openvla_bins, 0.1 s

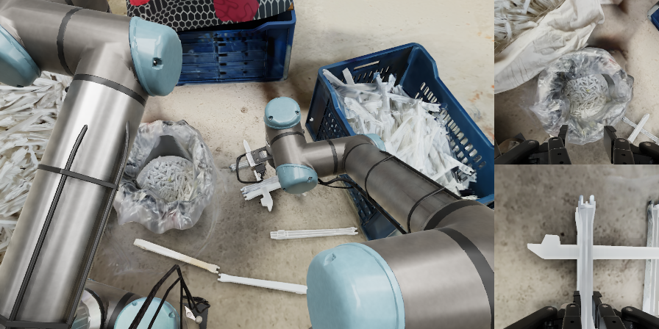R 97 33 1006, 8 45 89, -33 -83 45, 15. L -228 -109 683, 1 47 88, 61 -70 37, 44. Camera 963, 0 -47 -88

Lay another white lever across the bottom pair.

128 128 128 128 128 128 0 128 128 128 128 128 128 127
